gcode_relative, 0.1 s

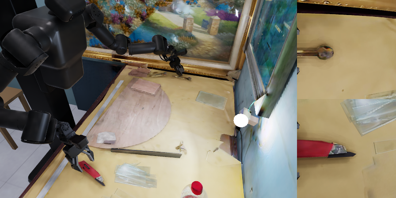R 238 -354 48, 45 -15 -88, -34 -94 -1, 59. L 533 551 52, 60 1 -80, -12 -99 -9, 45. Camera 638 -755 834, -21 75 -63, 96 28 1

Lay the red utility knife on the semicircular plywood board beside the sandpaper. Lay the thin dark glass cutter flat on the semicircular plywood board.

T1 G91 G1 X1.1 Y-1.0 Z-1.9 A-0.3 B0.3 C-0.3 S58.4
T2 G91 G1 X2.4 Y-0.2 Z-2.5 A-0.3 B-0.2 C-0.4 S43.8
